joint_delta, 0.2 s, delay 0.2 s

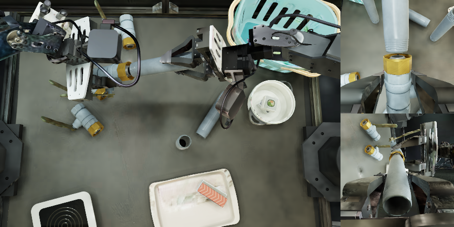R joints -34 -3 27 79 32 -178, 189 -12 239, -2 90 -43, 11 42 90, 33. L joints 35 -7 25 -28 47 54, 186 99 183, -1 -58 -81, -100 1 1, 37. Camera 15 -5 734, 15 -2 -99, 1 -100 2

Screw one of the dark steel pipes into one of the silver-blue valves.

R508514491511492491467 L500500500500500500463
